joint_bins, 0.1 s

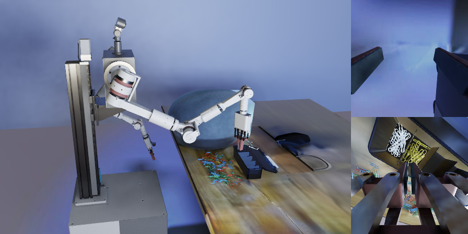R joints 154 -85 -85 -59 -4 123 -37, 664 -369 89, -2 -1 -100, 48 -88 0, 5. L joints -51 -81 103 -105 8 48 -20, 284 431 -336, 30 0 -95, 1 -100 0, 78. Torso joints 476. Base. Camera 25 -1959 873, 17 92 -34, 98 -18 0

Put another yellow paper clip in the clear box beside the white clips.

126 127 129 123 127 131 121 12 128 128 128 128 128 128 128 255 128 128 128 128
